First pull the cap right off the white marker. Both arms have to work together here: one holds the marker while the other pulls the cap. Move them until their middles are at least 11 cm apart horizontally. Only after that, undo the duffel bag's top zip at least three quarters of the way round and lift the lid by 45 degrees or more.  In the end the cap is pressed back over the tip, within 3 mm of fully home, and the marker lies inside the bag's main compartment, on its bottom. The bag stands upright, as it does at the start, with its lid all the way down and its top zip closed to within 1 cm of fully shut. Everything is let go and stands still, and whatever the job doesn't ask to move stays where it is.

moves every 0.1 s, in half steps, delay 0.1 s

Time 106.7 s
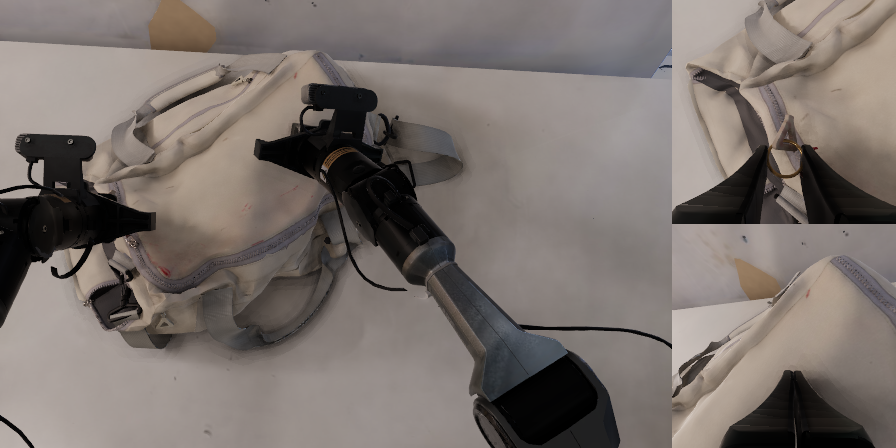C566 R484691366458556572589541520000 L425690336503588547600499495024

R498590472477498487500 L473512584500492500490
R498590472477498487500 L477510586500494502490
R500590472477498487500 L481508585
R498588472477498487500 L485506585502496502490
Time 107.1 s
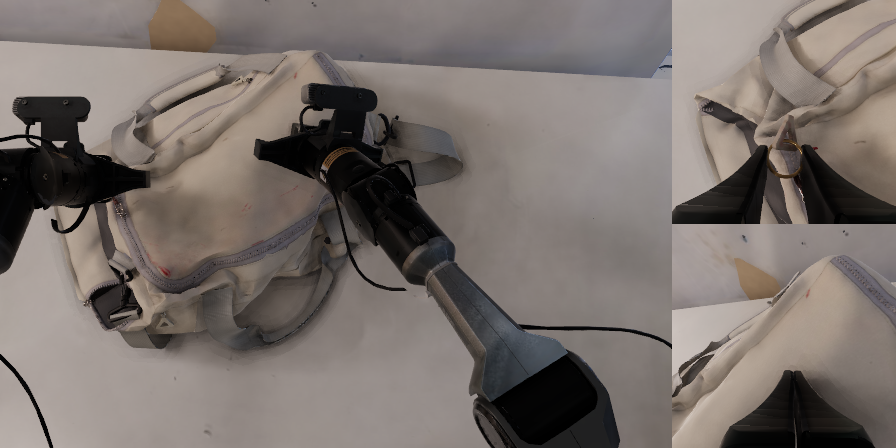C566 R484691366458556572589541520000 L422692349502588547600499499024

R498588472477498487500 L489502573
R498588472477498485500 L490498561
R498588472477498487500 L492496537
R498588472477498487500 L493498520
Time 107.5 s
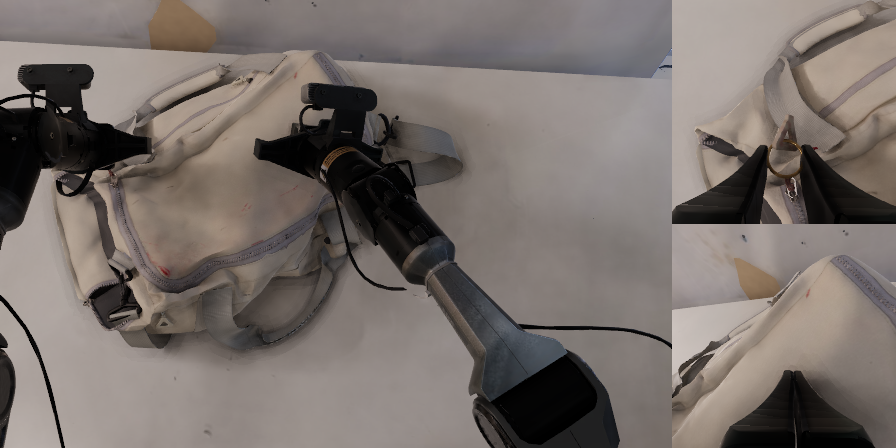C566 R484691366458556572589541520000 L421693359501589546600499500024

R498588472477498487500 L496478502504498500527
R498586472477498487500 L497462488506498500527
R498586472477498487500 L497450480504498502521
R498586472477498487500 L498450474
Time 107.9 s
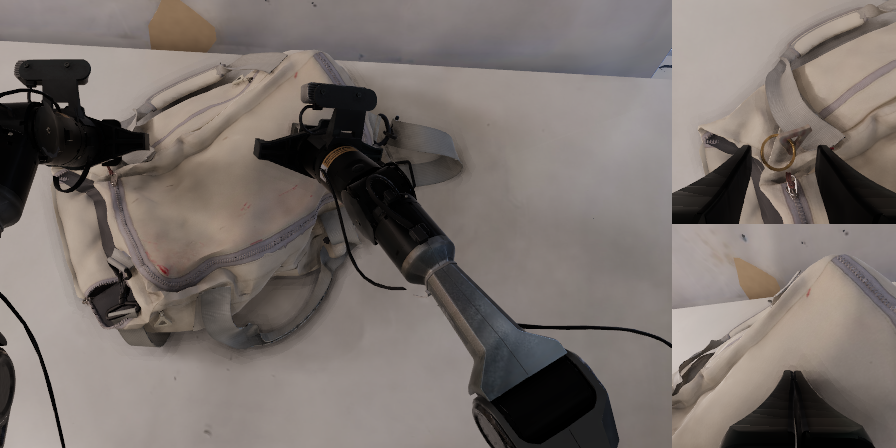C566 R484691366458556571589541520000 L420690359501588547600499500047

R498586472477498487500 L498462474
R498586472477498487500 L499472478
R498586472477498487500 L499478482
R498586472477498487500 L499484486
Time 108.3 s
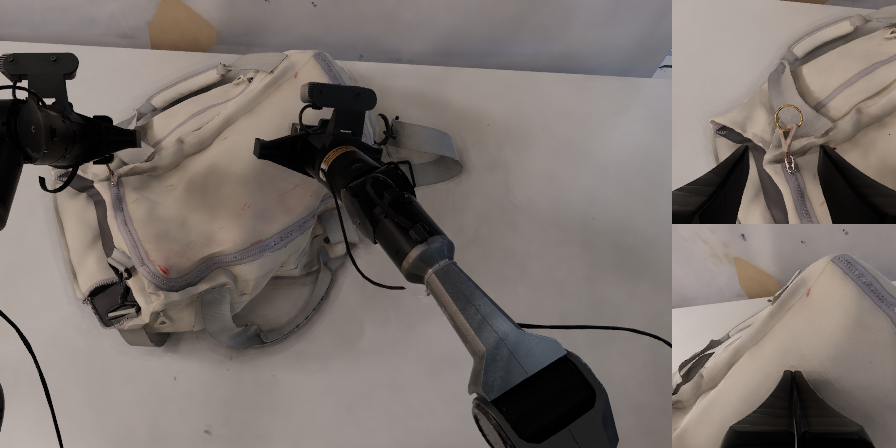C566 R484691366459557571589541519000 L420682355501588548600499500049

R498586472479498487500 L497486488
R498586472479498487500 L497486490
R498586472479498487500 L497486490
R498586472479498487500 L497484490
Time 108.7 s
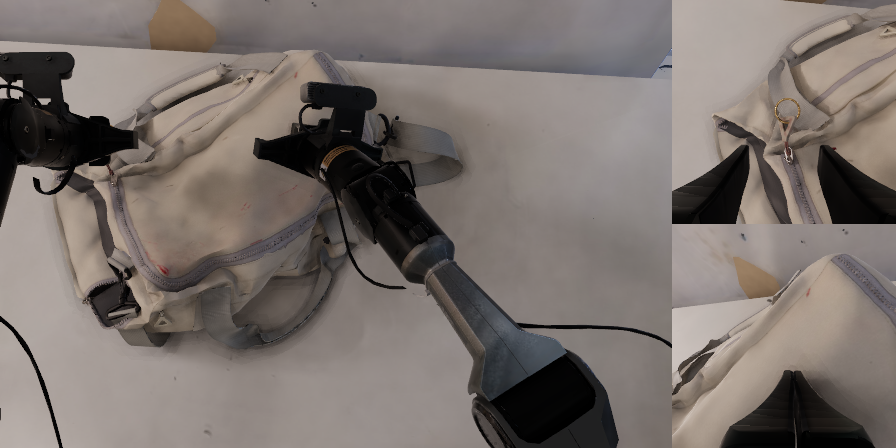C566 R484691366459557571589541519000 L420680353501588547600499500049

R498586472479498487500 L498488494
R498586472479498487500 L496492496
R498586472479498487500 L496496500
R498586472479498487500
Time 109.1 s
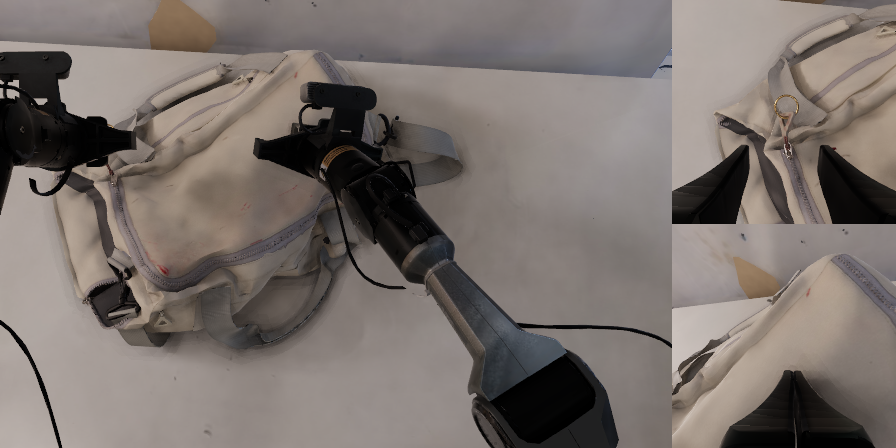C566 R484691366459557571589541519000 L420679352501588547600499500049

R498586472479498487500
R498586472477498487500
R498586472479498487500
R498586472479498487500
R498586472479498489500
R498586472479498489500
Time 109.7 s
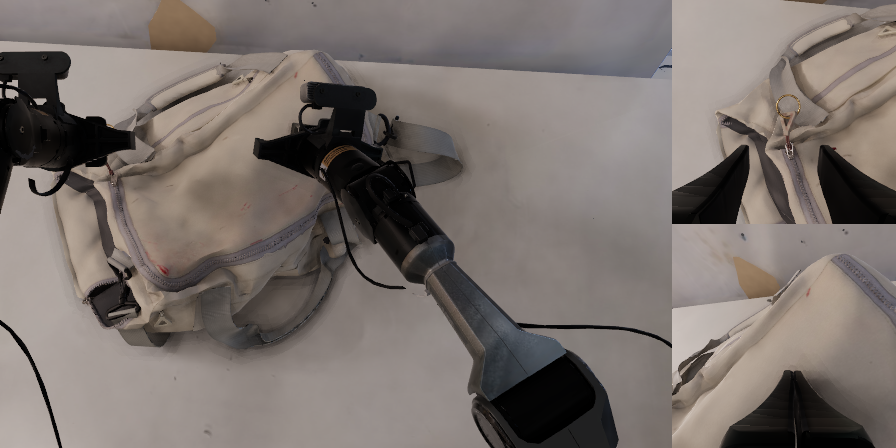C566 R484691366459557571589541519000 L420679352500588547600499500049

R498586472479498487500
R498586472477498487500
R498586472477498487500
R498588472479498487500 L521512481500502494481
R500590472479498489500 L544524463499504488481
R498592470479498489500 L557532454499506486490
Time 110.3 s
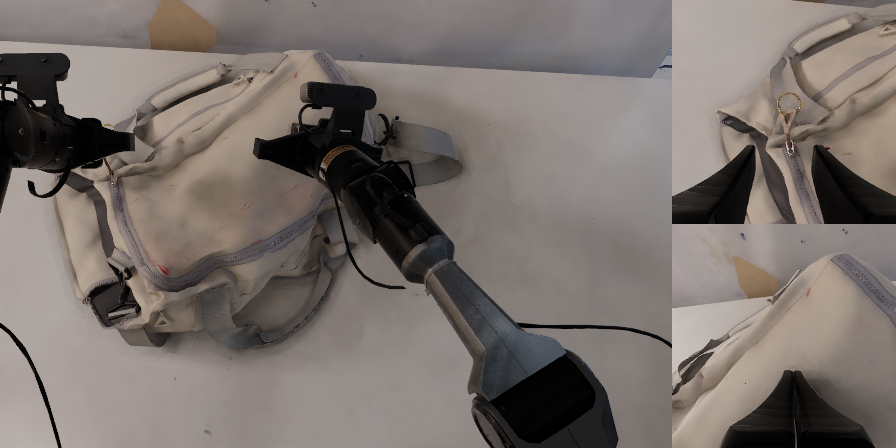C566 R484691366459557571589541519000 L421680349501589546600499501032

R500594470479498487500 L569536453499506482479
R500598470477498487500 L575536453499506482480
R500598468477498487500 L571534453499506482490
R500600468477498487500 L567544456501504482488
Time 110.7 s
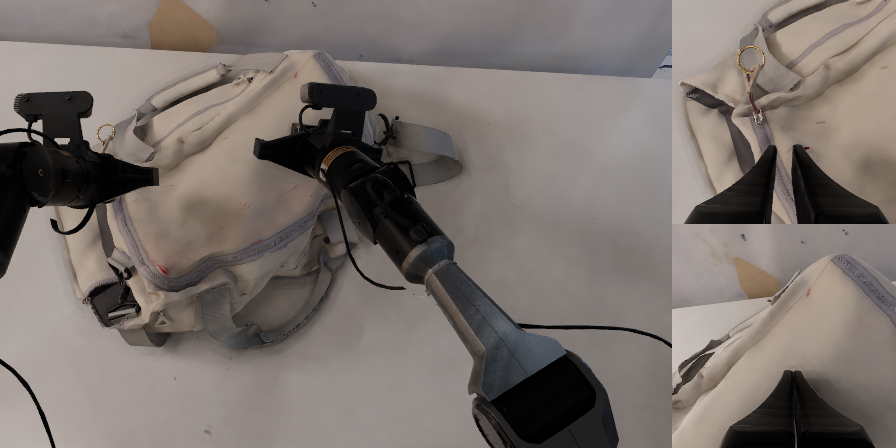C566 R484691366459556571589541520000 L431686341510589544600490498011

R502604468477498487500 L564552460501504484488
R502604468477498487500 L544540475501504488500
R502606468477498487500 L527548486501502492500
R502608468475498486500 L515558491
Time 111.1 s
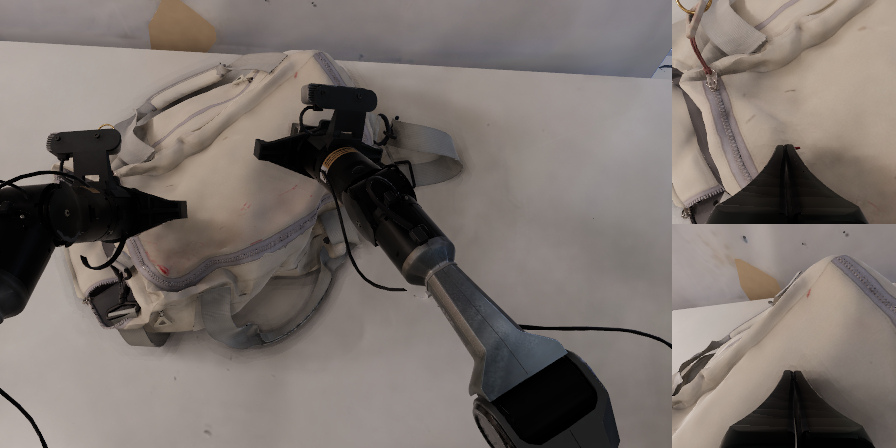C566 R484691366458555572589541520000 L437693335516589544599483498000

R502608466475498486500 L512548495
R502610466475498486500 L511548487
R502612466475498486500 L511554477
R502612466475498486500 L510560469496504500500
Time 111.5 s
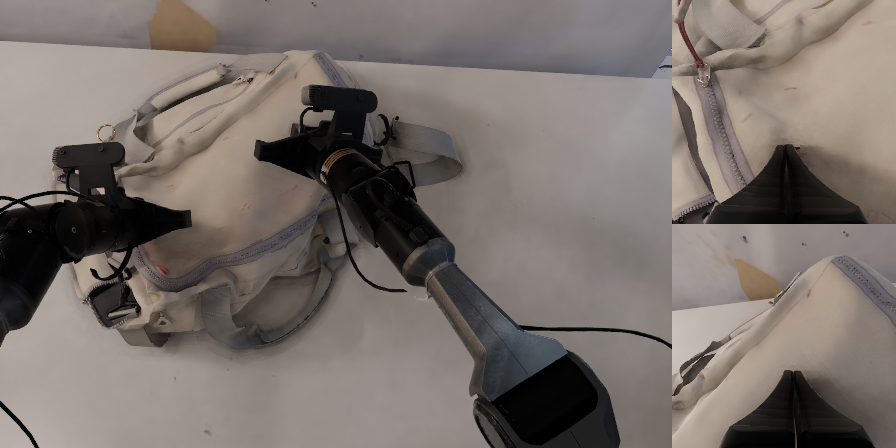C566 R484691366458555572589541520000 L438697336516586549598482498000

R500608472475498486500 L514556463490504501500
R498602476475498486500 L520554461486504501500
R497600482475498486500 L523552456484504501500
R495598486475498488500 L527552454482506501500
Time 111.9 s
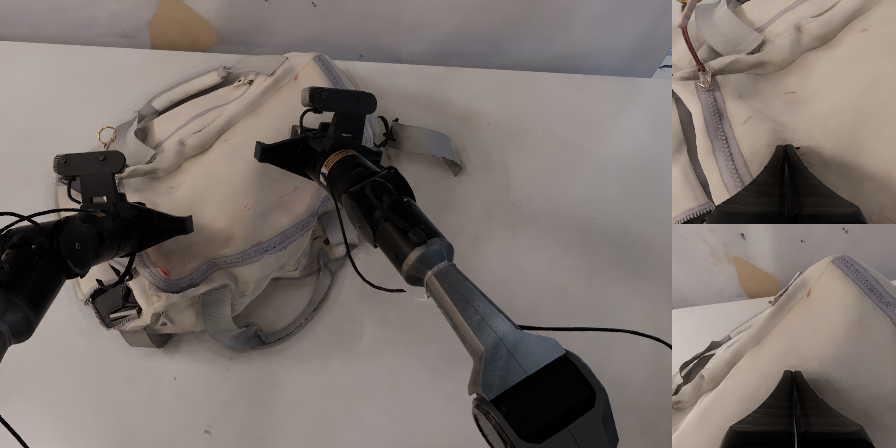C566 R484692366458556572589541520000 L438697336516583553598483497000

R495596486477498487500 L529554450482506501500
R497596486477498485500 L529554448480506499500
R501598484477498485500 L525556448478504499500
R501596484475498486500 L523558446476504502500
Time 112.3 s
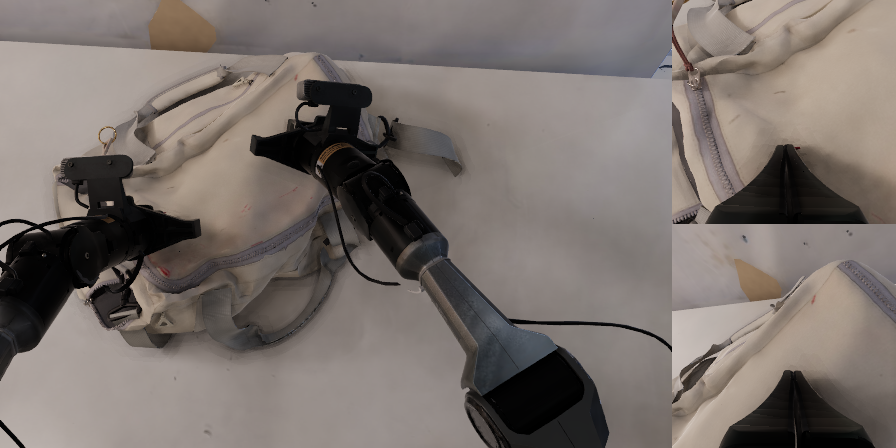C566 R482692368458556572589541520000 L440697335516582555598483496000

R501594486475498486500 L524560444476504502500
R501596484477498485500 L520560445476506502500
R501596480477498487500 L517560447476506502500
R503596478477498487500 L517560447474506502500
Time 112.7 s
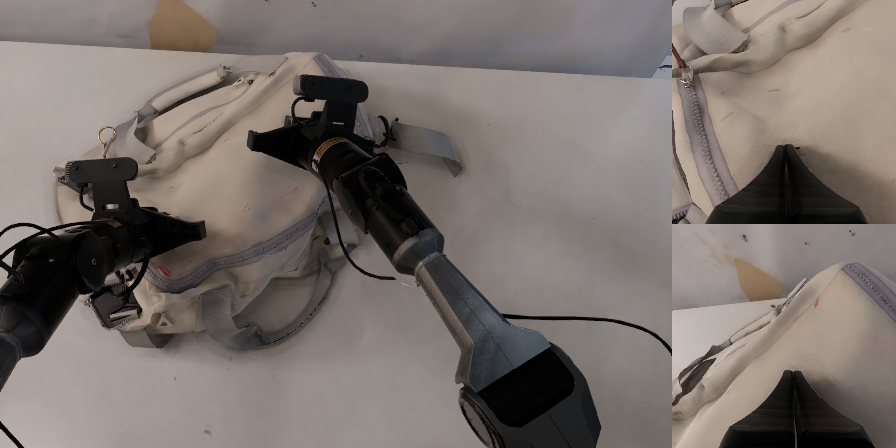C566 R481692369458556571589541520000 L441697335516581556598483497000

R505596478477498487500 L517560447474506502500
R504596476477498487500 L517560447474506502500
R504596476477498485500 L517560447474506502500
R504596476477498485500 L517560447474506502500
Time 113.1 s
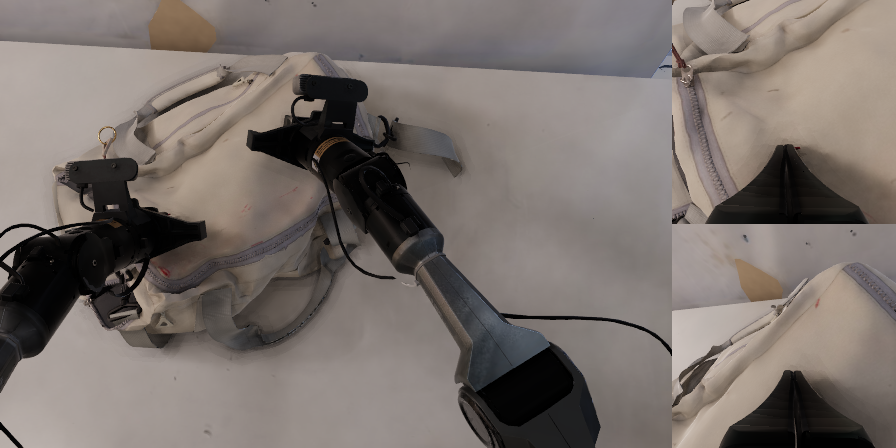C566 R481692369458556571589541520000 L442697335516581556598483497000

R504596476477498485500 L515560447474506502500
R504596476477498487500 L515560447474506502500
R503574480477498487500 L512540463474508502500
R501554486477498487500 L507518478474506502500
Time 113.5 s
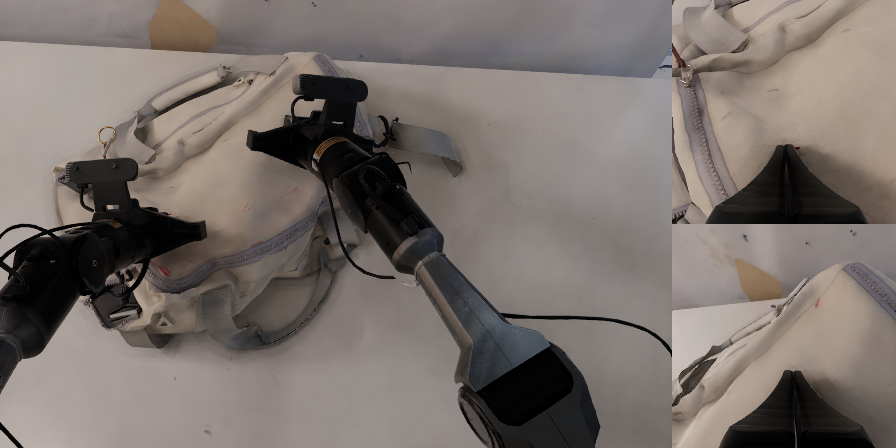C566 R481692369458556571589541520000 L442697335516581556598482497000

R501536488477498487500 L505494486474506502514
R501524492479500487500 L502474494478506501508
R507498486483500489500 L497446486486506505521
R513470479485500491500 L491418479494506506516
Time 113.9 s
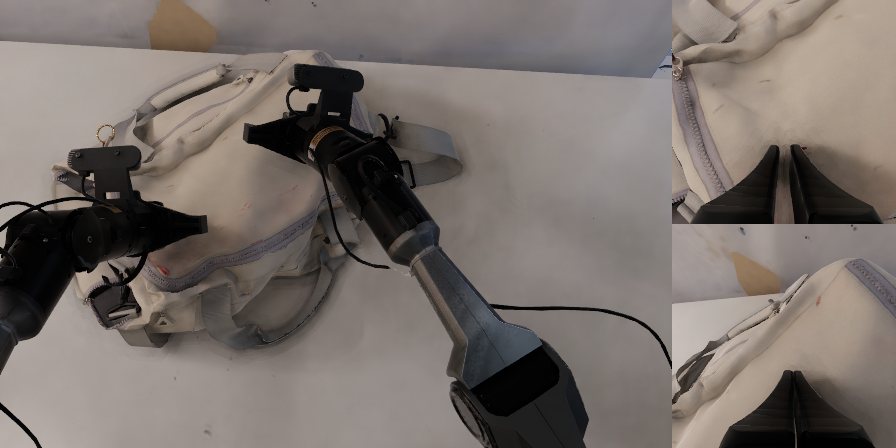C566 R481691369459562567590539518000 L443693333518587546598482496012

R522466473492498493500 L480418463499508510524
R528468470497498492500 L471422454503510514516
R532474472502496494500 L469438454503510514508
R538484471505496492500 L480464469501508510500
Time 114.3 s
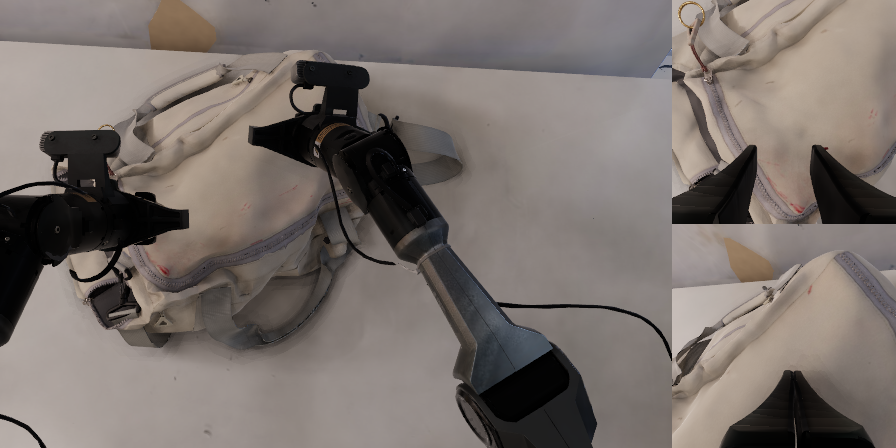C566 R484688365462568562592535517000 L440679328515588546599487492038

R544494469507494490500 L489486485500506506500
R548500465507492488500 L498498494
R550502465509490485500
R552502465509490485500
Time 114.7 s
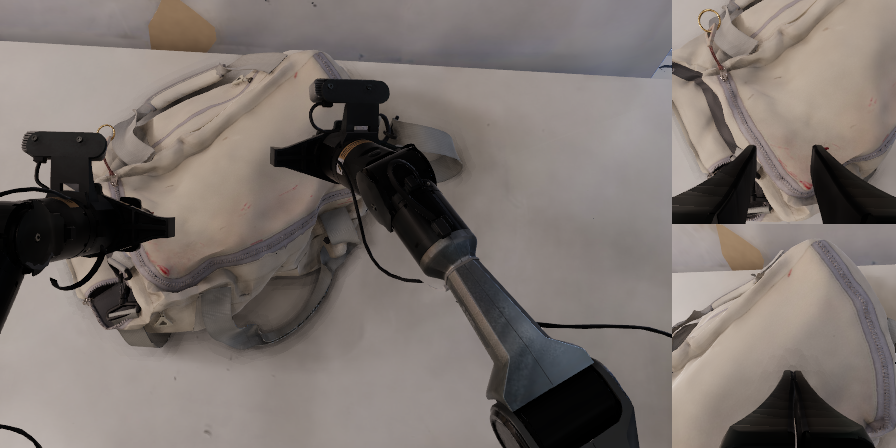C566 R492688358465570562594529520000 L438675326513588546599490490039

R552500465509492487500
R550502463509492487500
R550502463509492487500
R550504463509492485500
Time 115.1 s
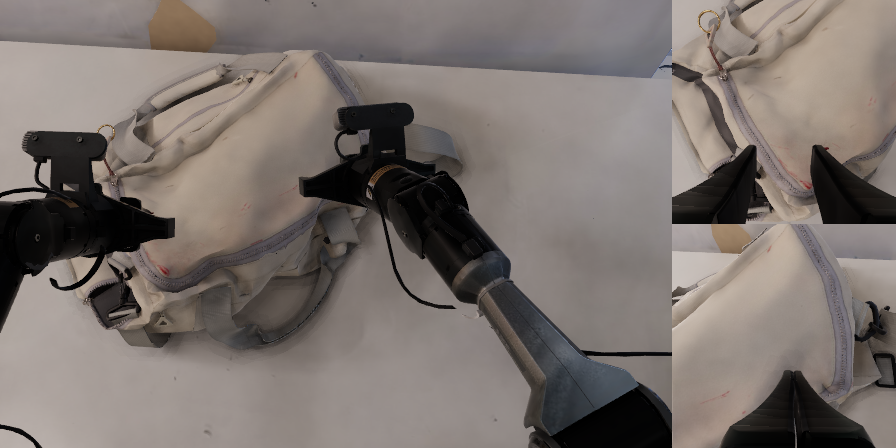C566 R500690351467571562594521526000 L438675326513588546599490490039

R550504465509490485500
R546510469507490486500
R540514475507490486500
R529522482507492490500
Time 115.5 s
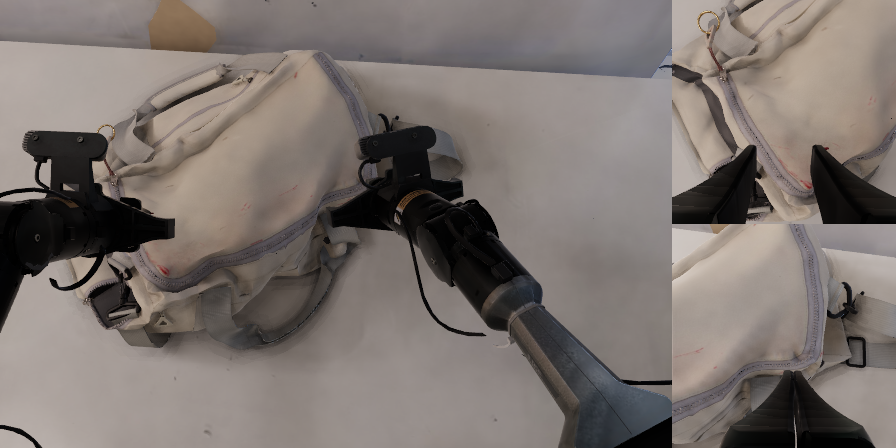C566 R509692345470573562594512531000 L438675326513588546599491489039

R519528489506492494500
R512534495506492496500
R508536499506492496500
R506540502504494496500
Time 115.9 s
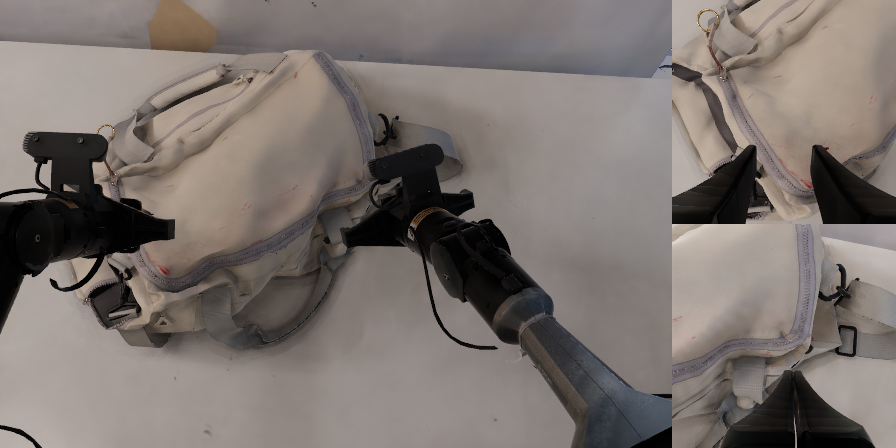C566 R512698343470572562593507537000 L438676326513588546599491489039

R506548502504494496500
R508552501502494494500
R508554501502492494500
R506536502502494496500
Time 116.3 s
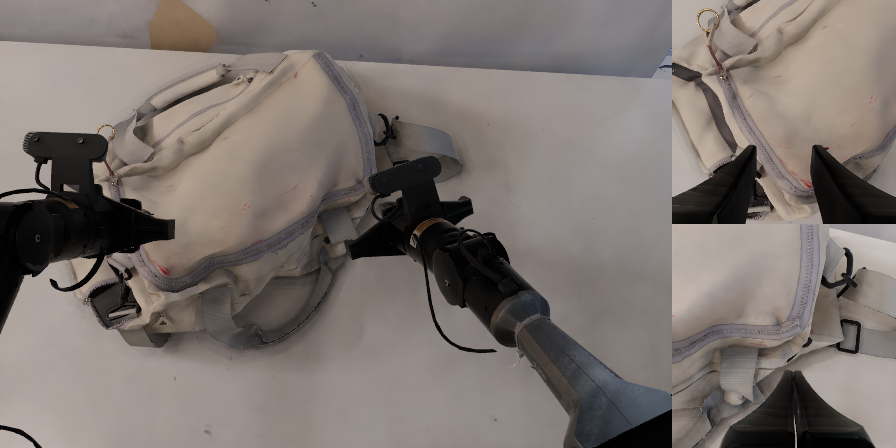C566 R513704343469572562592504540000 L438676326513588546599491489039

R506534502
R506532502502496498500
R506534502502496496500
R506526500
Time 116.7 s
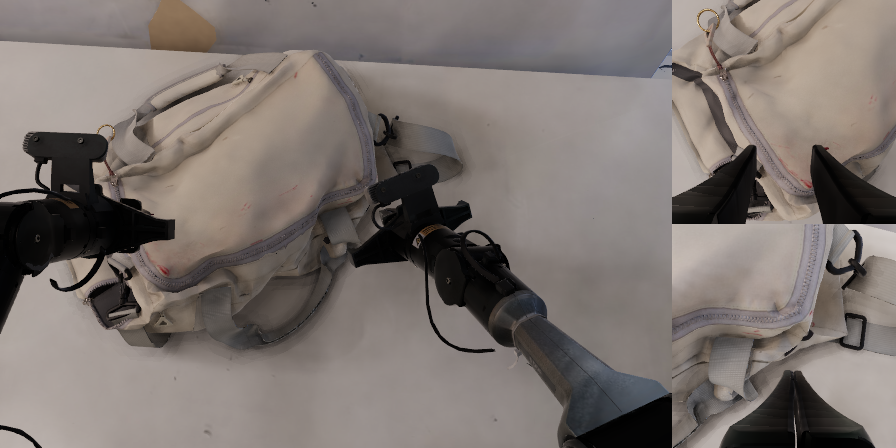C566 R513709343468572561590503543000 L438676326513588546599491489039

R504522500
R504522500502498498500
R506524500
R506526500500498496500
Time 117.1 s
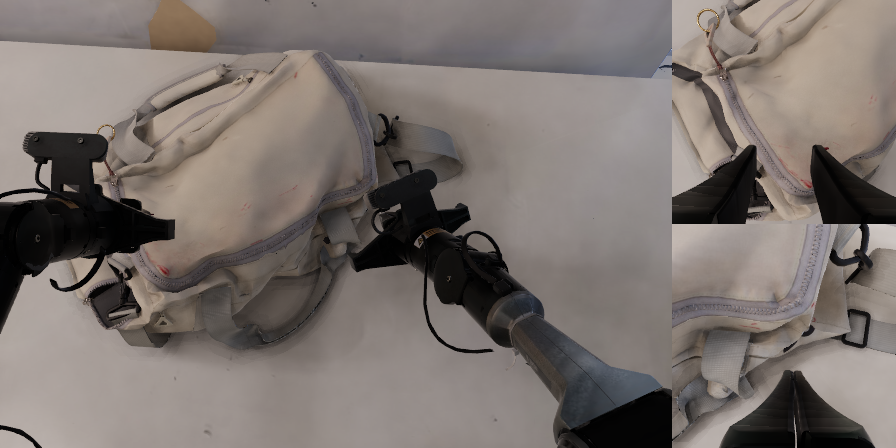C566 R513712343468572561589502545000 L438676326513588546599491489039

R508526499
R506522500
R506516498
R506512498
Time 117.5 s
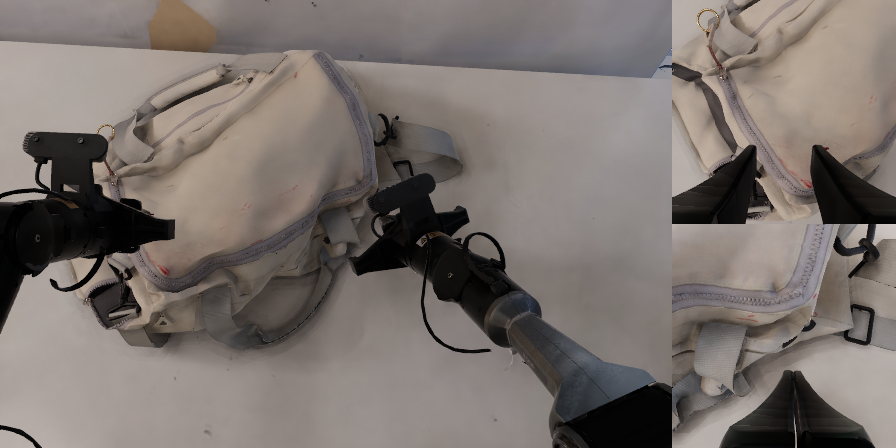C566 R513714343468572561589501546000 L438676326513588546599491489039

R506510498
R506508500
R504508500
R504508500
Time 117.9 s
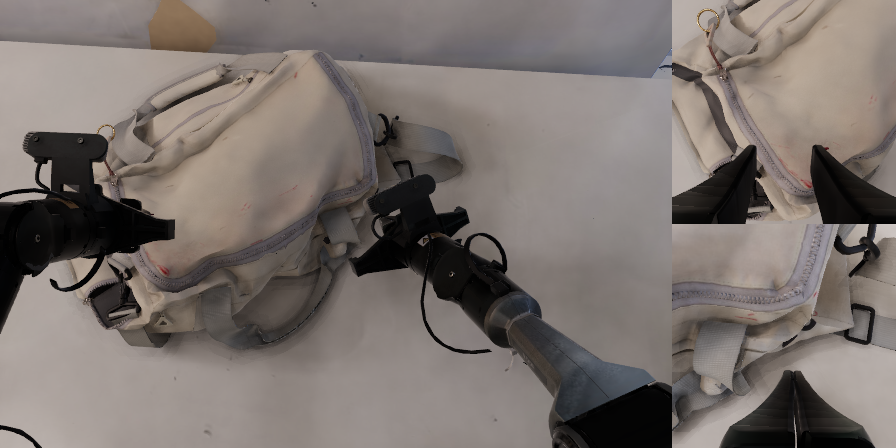C566 R513714343468572561589501546000 L438676326513588546599491489039

R504508500
R504508500
R504508498
R504508500
R504508500
R504508500
R504508500
R504508500
R504506500
R504504498
R502504498
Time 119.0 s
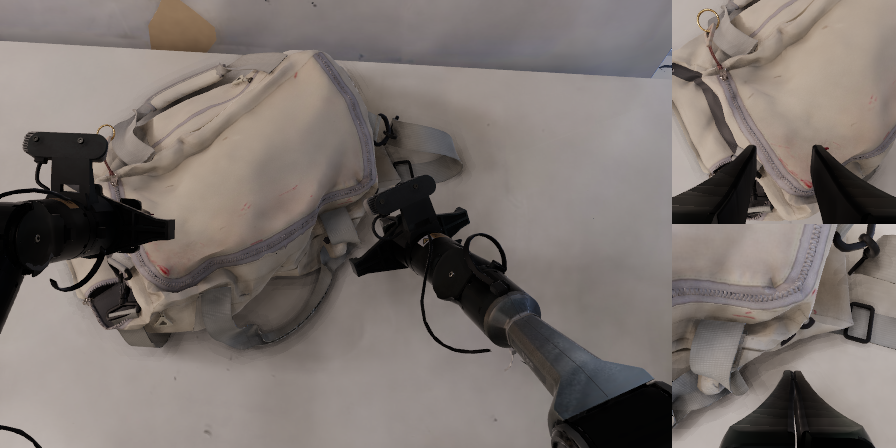C566 R514715343468572561589501545000 L438676326513588546599491489039

hold
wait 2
R490500507500498500500
R479500515
R469496524500496500500
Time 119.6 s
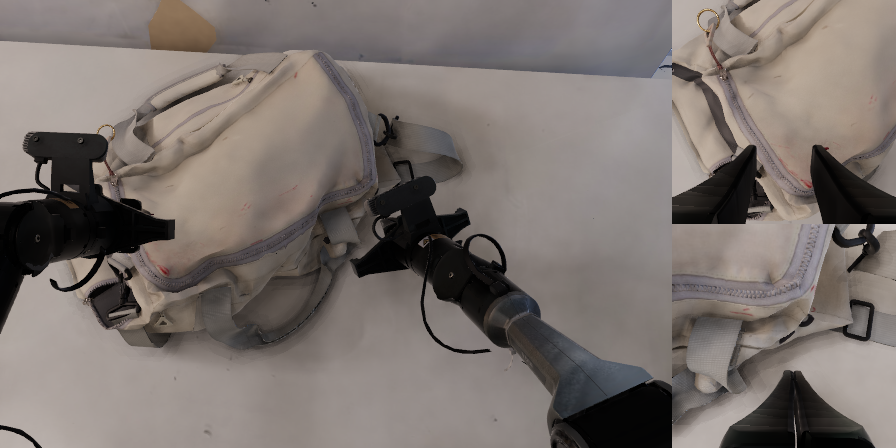C566 R514716343469573561589501545000 L438676326513588546599491489039

R461492525
R457492523500492500500
R455496519500492500500
R465496520500494500500
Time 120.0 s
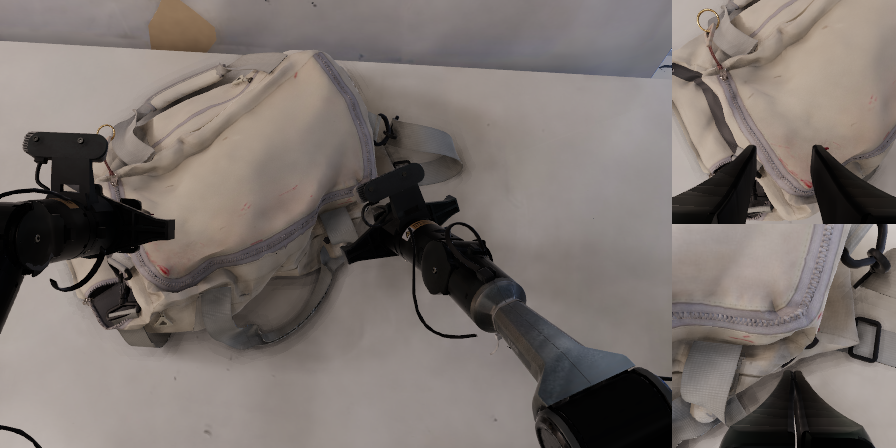C566 R510716348468572561589500546000 L438676326513588546599491489039

R475496520
R483496521
R487498521498500500500
R491500523
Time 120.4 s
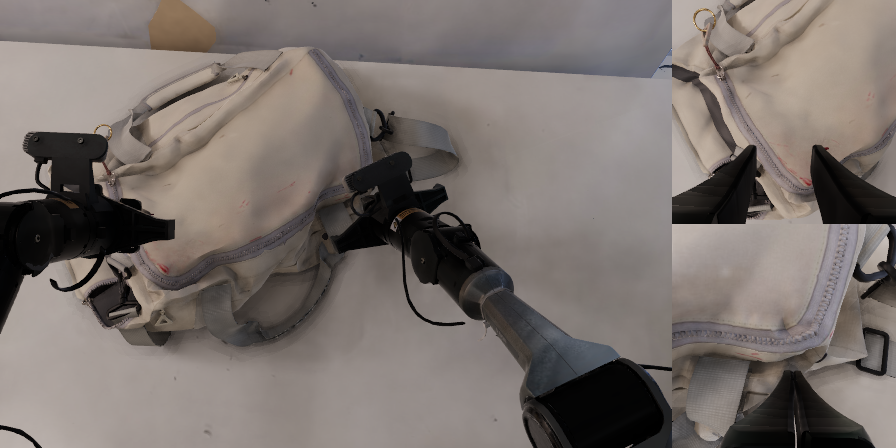C566 R507715352467572561588500547000 L438676326513588546599491489039

R493500522
R495502522
R497502522498502500500
R497504520
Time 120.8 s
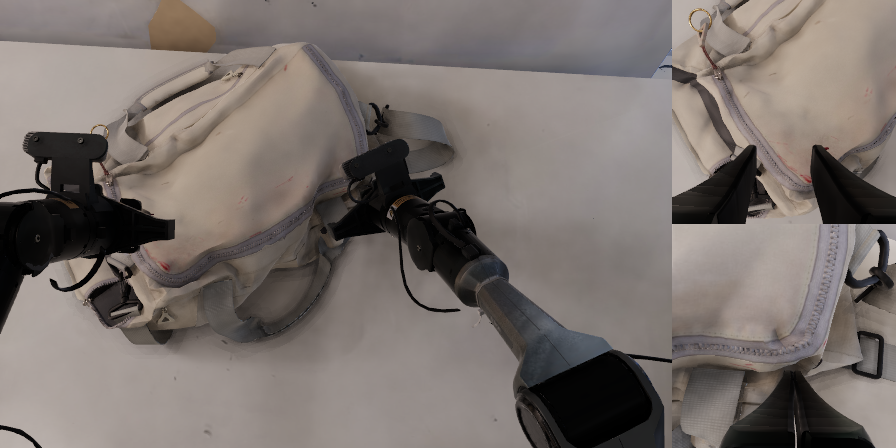C566 R506715356468572562588500547000 L438676326513588546599491489039

R499506518
R504502504
R507500490
R518486465494500498500
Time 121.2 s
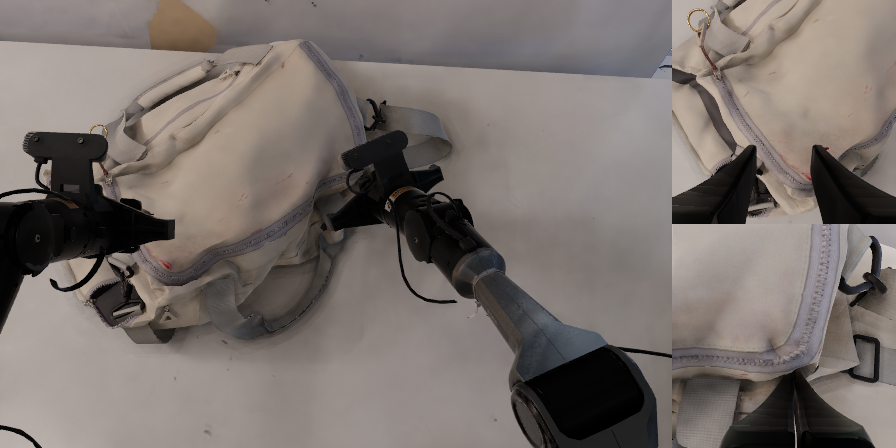C566 R506715358468572562589500546000 L438676326513588546599491489039

R528468442492500497500
R530434430494500496519
R528404430496502498519
R526384432496502498534
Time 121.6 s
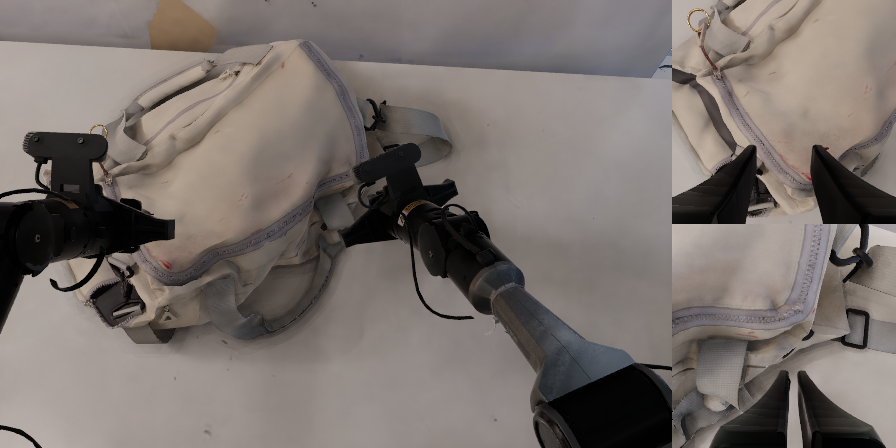C566 R511708348470575559589500545018 L438676326513588546599491489039

R526378430496502498522
R517418451496502498510
R506458472
R501490486
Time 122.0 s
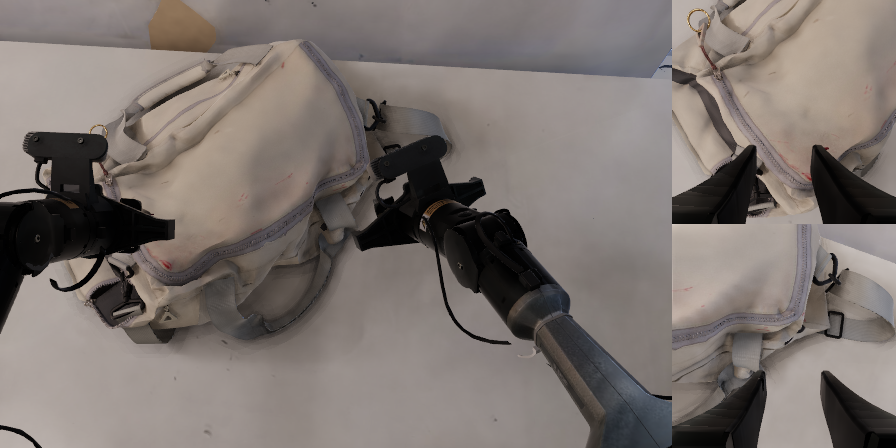C566 R515693342471575559590500544039 L438676326513588546599491489039

R497498488
R495496490
R495494492
R495494492
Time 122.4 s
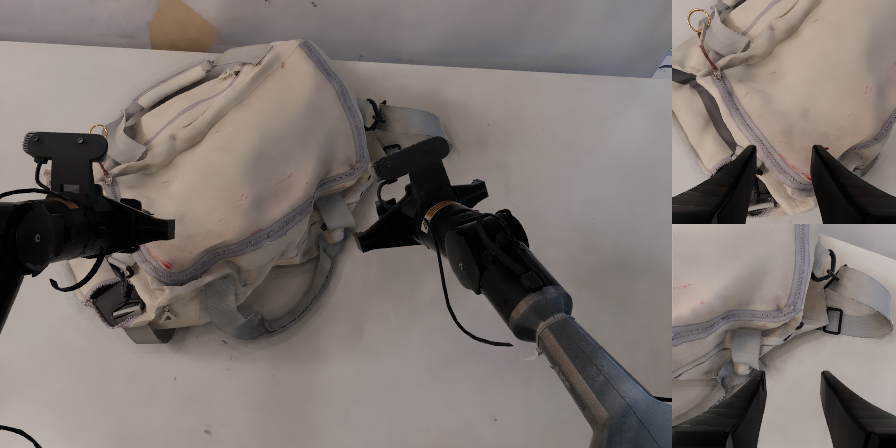C566 R515693341472576558590500543039 L438676326513588546599491489039

R495494492
R495494492
R493492492
R493492492
R496492494
R496492496
R496492496
R496492496
R496492496
R496492496
R496492496
R496494498
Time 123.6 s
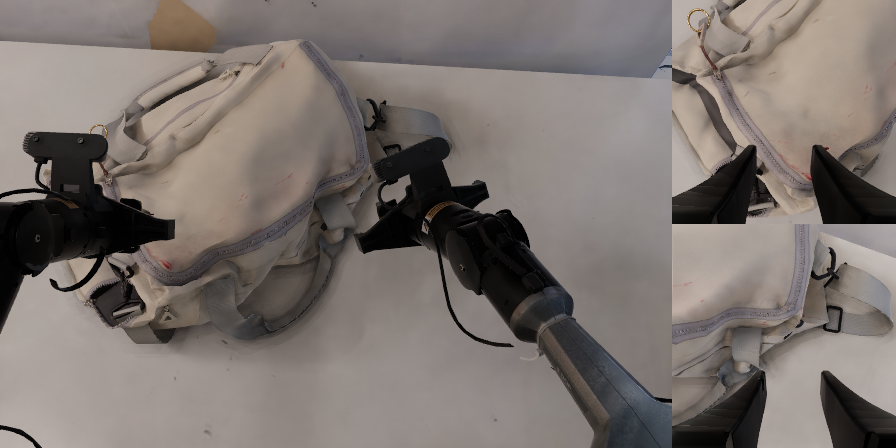C566 R515693340472576558590500543039 L438676326513588546599491489039

R498496500
hold
hold
hold
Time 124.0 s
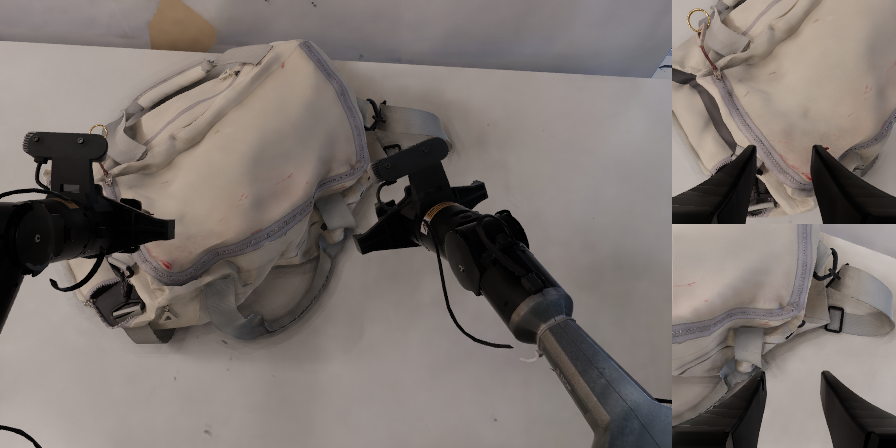C566 R515692340472576558590500544039 L438676326513588546599491489039

hold
hold
hold
hold
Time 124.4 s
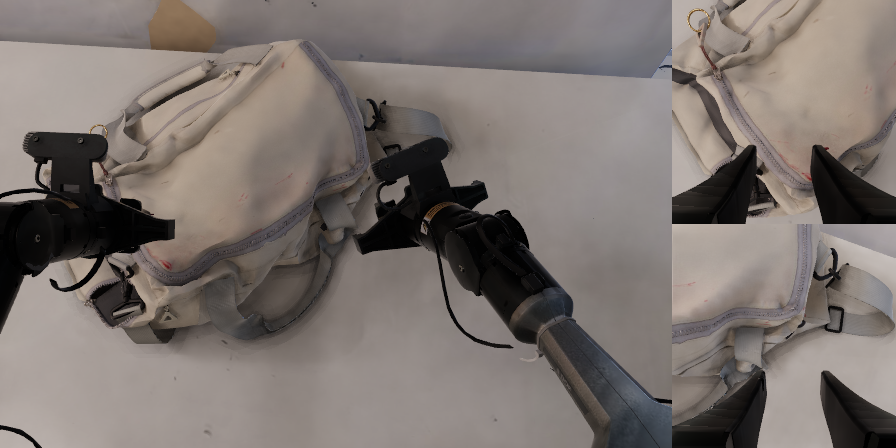C566 R515692340472576558590500544039 L438676326513588546599491489039

hold
hold
hold
hold
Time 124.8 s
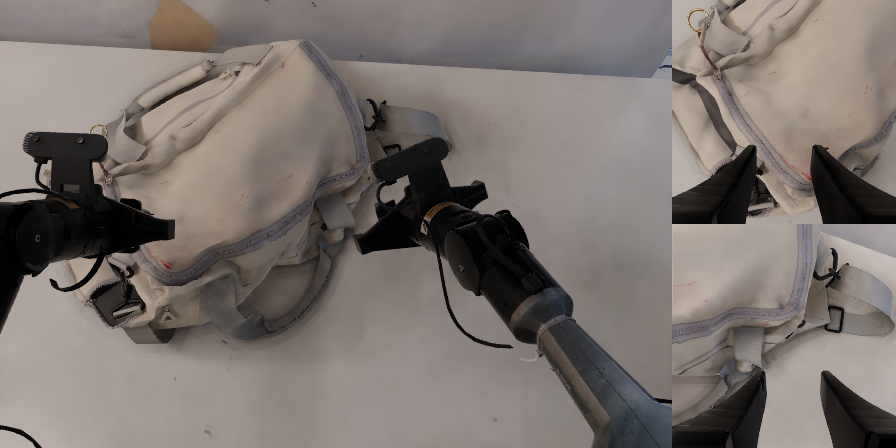C566 R515692340472576558590500544039 L438676326513588546599491489039

hold
hold
hold
hold
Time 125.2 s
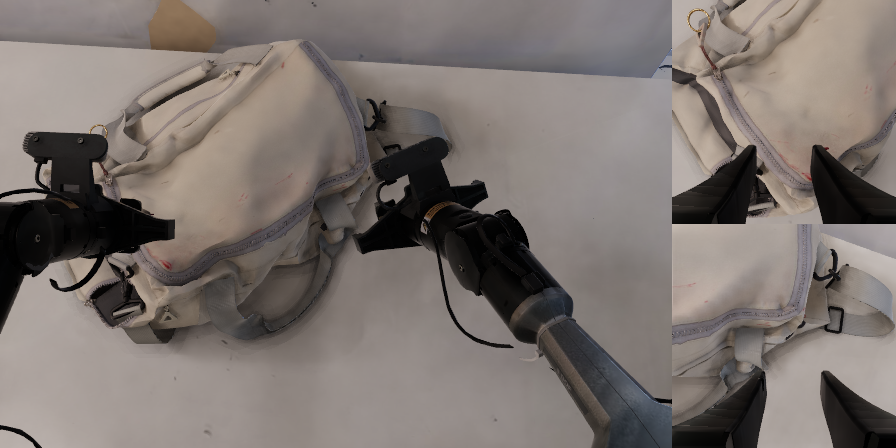C566 R515692340472576558590500544039 L438676326513588546599491489039

done
